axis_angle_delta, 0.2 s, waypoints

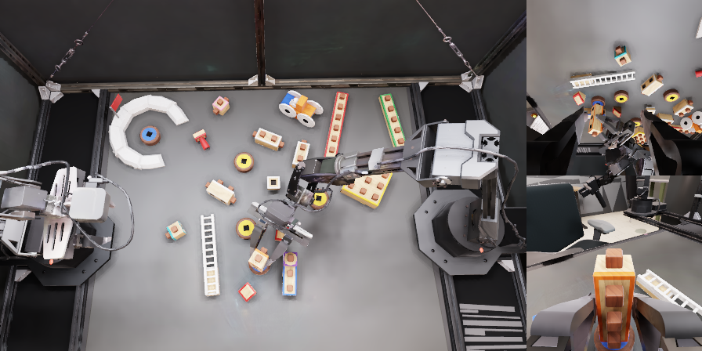R -65 13 83, -81 52 -26, 54 84 0, 31. L -2 289 241, -1 -44 -90, 100 -1 0, 55. Camera -146 0 925, 31 0 -95, -3 -100 -1

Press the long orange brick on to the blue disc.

right position: -0.5 0.0 0.2; rotation: 0.79 0.42 0.45 0.9; gripper: 0.0
left gripper: 5.6
